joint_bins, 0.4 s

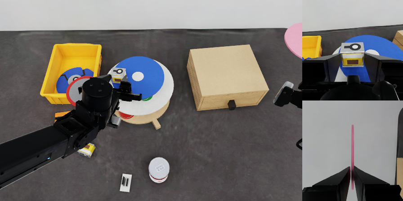R joints -12 56 35 23 4 -89, 364 -393 308, 97 -26 -1, -1 0 -100, 4. L joints -35 88 49 18 -23 170, 414 93 187, 92 -19 -35, -19 -98 3, 39. Camera 6 -3 734, 51 0 -86, -1 -100 -1

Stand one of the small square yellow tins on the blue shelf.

128 128 128 128 128 128 0 132 145 127 156 125 137 0
